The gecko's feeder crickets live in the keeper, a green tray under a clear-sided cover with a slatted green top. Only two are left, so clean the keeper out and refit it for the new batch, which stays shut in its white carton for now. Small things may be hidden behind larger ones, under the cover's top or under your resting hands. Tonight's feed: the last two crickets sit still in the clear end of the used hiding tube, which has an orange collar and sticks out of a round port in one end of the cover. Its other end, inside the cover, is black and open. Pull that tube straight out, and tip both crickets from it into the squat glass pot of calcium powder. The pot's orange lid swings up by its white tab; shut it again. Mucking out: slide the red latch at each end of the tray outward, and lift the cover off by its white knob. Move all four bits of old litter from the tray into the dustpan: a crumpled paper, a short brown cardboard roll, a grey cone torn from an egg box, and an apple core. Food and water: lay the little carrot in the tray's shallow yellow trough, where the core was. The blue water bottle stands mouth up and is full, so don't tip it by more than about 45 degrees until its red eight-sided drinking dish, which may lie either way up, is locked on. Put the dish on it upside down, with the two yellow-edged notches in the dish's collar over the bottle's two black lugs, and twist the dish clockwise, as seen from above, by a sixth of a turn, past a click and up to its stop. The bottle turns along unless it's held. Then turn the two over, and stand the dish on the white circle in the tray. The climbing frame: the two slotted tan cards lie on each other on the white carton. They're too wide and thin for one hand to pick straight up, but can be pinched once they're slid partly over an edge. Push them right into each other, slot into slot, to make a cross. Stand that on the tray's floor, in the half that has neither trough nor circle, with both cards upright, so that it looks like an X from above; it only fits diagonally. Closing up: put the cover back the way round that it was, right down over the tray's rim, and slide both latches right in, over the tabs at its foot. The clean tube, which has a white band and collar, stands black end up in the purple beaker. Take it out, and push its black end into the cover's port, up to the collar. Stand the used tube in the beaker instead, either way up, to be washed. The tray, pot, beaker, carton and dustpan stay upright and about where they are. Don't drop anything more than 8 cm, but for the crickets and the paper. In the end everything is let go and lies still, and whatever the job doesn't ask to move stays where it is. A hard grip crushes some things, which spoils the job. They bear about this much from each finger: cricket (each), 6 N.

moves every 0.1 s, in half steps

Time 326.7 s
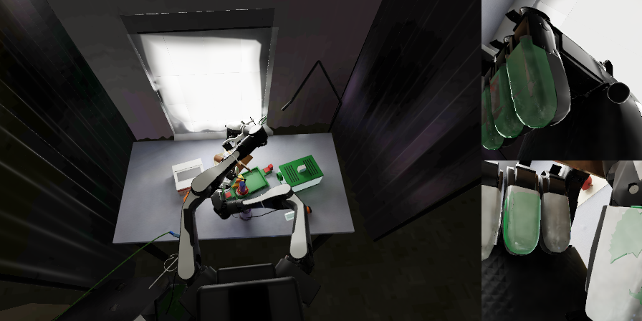C559 R490776403575540552565471429007 L498750416523597502443512581031

L512506495496492504500
L508502497
L504498498
hold
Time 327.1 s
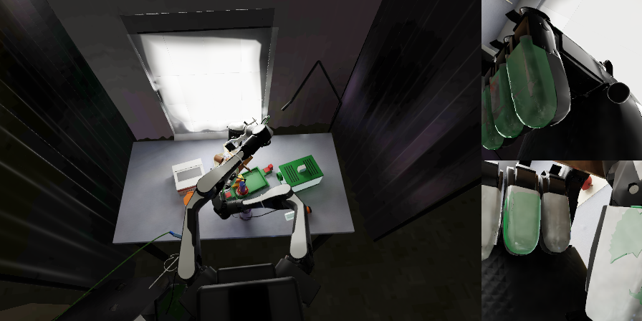C559 R490776403575540552565471429007 L500751416522598501441512580031

hold
hold
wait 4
L496512498502498500500
L494522494
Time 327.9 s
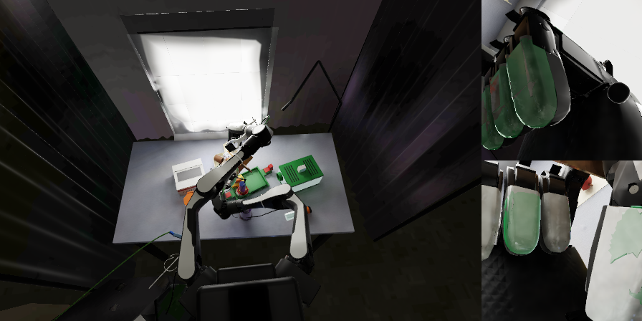C559 R490776403575540552565471429007 L500751415522597503440511579031

L491526491500498502500
L486522495
L488518497
L492516497
